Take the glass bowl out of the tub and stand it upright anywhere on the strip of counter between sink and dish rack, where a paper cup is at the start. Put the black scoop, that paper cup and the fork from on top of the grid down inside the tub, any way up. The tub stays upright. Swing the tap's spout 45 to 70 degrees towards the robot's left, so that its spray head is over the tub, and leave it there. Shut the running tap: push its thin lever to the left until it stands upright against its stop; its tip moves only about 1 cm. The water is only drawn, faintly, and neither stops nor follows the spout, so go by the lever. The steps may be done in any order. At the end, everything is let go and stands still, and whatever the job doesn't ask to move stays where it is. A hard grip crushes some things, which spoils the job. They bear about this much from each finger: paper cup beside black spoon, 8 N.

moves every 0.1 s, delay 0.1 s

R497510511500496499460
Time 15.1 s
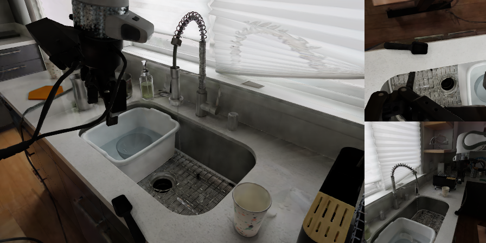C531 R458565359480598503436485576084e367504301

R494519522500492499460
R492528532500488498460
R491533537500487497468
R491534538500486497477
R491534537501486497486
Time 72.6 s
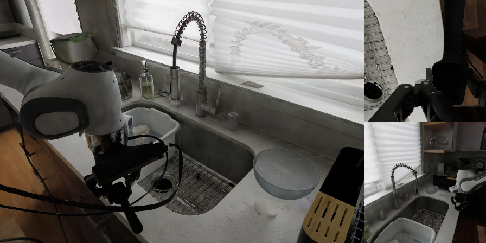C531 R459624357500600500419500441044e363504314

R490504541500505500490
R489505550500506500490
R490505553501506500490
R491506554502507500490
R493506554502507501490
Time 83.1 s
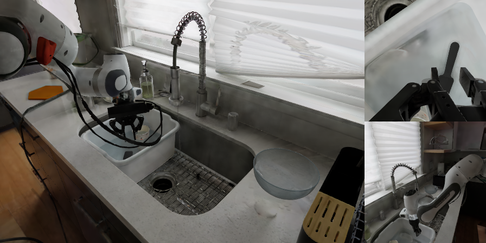C531 R445645450504600493405502470030e407522356

R514470464500489502500
R515472464500490502500
R517476464500490502500
R519480464500490502500
R522487464500489502500
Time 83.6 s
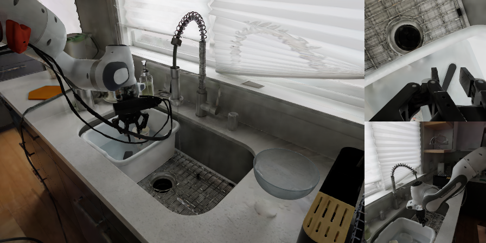C531 R453635437506599491409502459030e403515348

R524494464500489502500
R525503466500489502500
R525510468501489501500
R524518473502490501500
R524525477503491500500
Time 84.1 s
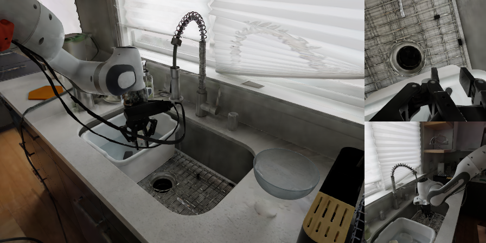C531 R463635422506599488414499449030e402513342

R524530481503491499500
R525534484503491499500
R528537488503492499500
R531538490503492500500
R534537491503493500500
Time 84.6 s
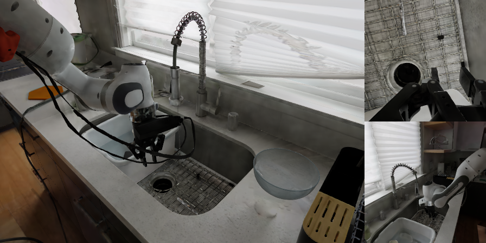C531 R471645412507599487418498443030e406514342

R536536491503493500500
R539534493504495500500
R541533494504496500500
R544532496504497500500
R545532496504497499500
